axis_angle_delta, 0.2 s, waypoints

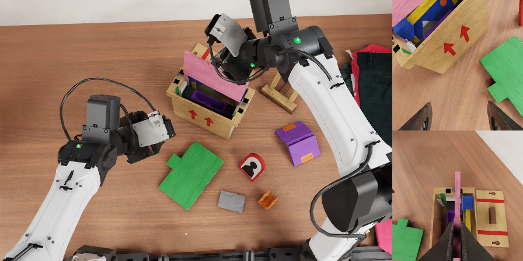R 425 -30 268, 36 59 -73, 86 -51 1, 7. L 306 117 155, 43 -53 -73, -90 -34 -28, 55. Camera 24 31 896, 36 -1 -93, -4 -100 0

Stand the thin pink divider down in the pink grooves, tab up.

right position: 0.0 -0.3 -0.1; rotation: -0.75 -0.63 -0.19 2.6; gripper: 0.0
left position: -0.4 -0.5 -1.7; rotation: 0.63 0.04 -0.78 14.0; gripper: 5.6
